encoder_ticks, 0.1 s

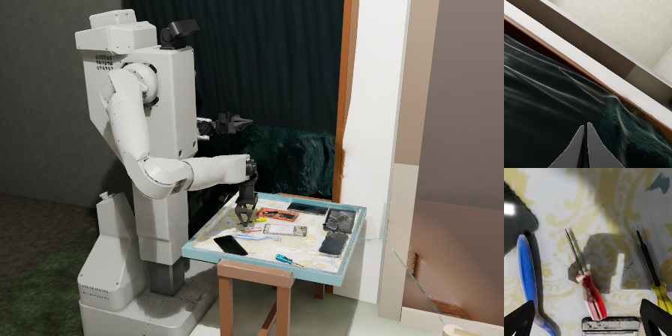R joints -54 -43 88 111 41 26 78, 415 -68 52, 3 -2 -100, -15 99 -2, 86. L joints -57 2 9 -148 -50 -10 -10, 303 261 344, 97 0 26, 22 -52 -83, 3. Camera 1020 -1649 877, -33 88 -34, 94 35 0
1435,1562,3054,3316,2515,2343,2934,86,1399,2074,2152,364,1477,1940,1932,3

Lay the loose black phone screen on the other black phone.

1454,1514,3040,3337,2496,2263,2934,88,1399,2074,2152,364,1477,1940,1932,3
